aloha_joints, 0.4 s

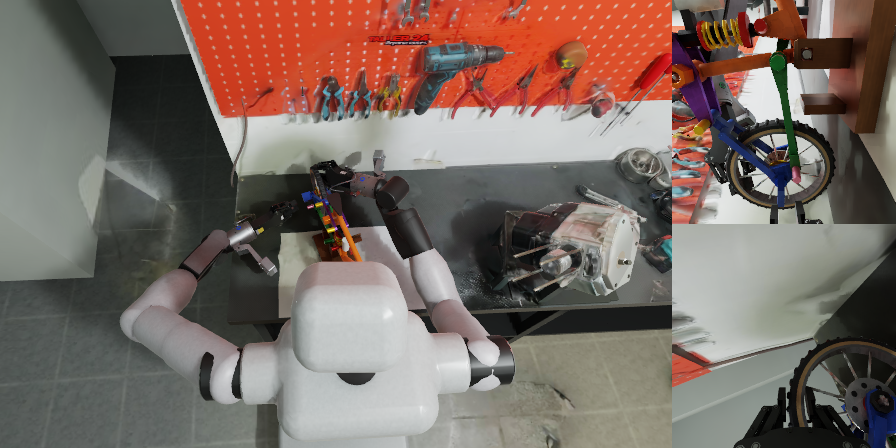R joints 32 7 -20 -80 130 22 -47, 588 56 166, 53 77 -35, -40 -13 -91, 19. L joints -46 48 82 -62 44 -35 45, 515 132 92, 50 -86 3, 0 -4 -100, 18. Camera -117 42 1152, 47 -3 -88, -5 -100 1
[-0.799, 0.830, 1.423, -1.084, 0.766, -0.607, 0.784, 0.25, 0.556, 0.124, -0.356, -1.400, 2.262, 0.389, -0.826, 0.27]

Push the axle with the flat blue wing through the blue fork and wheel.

[-0.799, 0.830, 1.423, -1.084, 0.766, -0.607, 0.784, 0.27, 0.550, 0.128, -0.361, -1.396, 2.258, 0.390, -0.824, 0.00]
